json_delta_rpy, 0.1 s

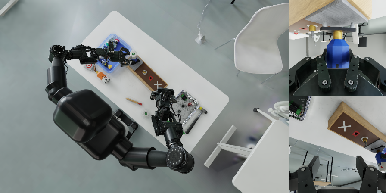R 379 -150 276, 49 29 -82, -51 86 0, 68. L 464 173 151, 65 -67 -35, 72 70 -1, 49. Camera 143 -203 1316, 14 11 -98, 65 -76 0

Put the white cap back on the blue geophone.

{"right": {"grip": 0.78}, "left": {"position": {"x": 0.5, "y": 0.7, "z": -3.0}, "grip": 0.09}}
